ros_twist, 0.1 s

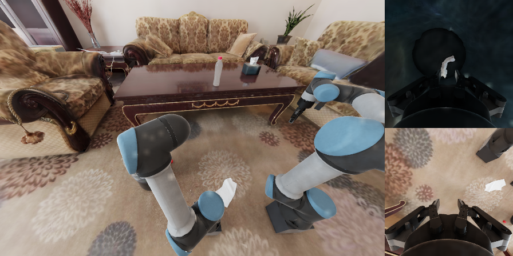R 460 -360 472, 0 -1 -100, -58 82 -1, 51. L 278 631 95, -17 -12 -98, -26 -95 16, 40. Camera -164 346 972, 74 -3 -68, -3 -100 1

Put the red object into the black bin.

right_twist: {linear: {x: 0.000, y: 0.000, z: 0.000}, angular: {x: 0.00, y: 0.00, z: 0.00}}
right_gripper: {position: 0.051}
left_twist: {linear: {x: 0.017, y: 0.014, z: 0.289}, angular: {x: 0.15, y: -0.17, z: 0.00}}
left_gripper: {position: 0.040}
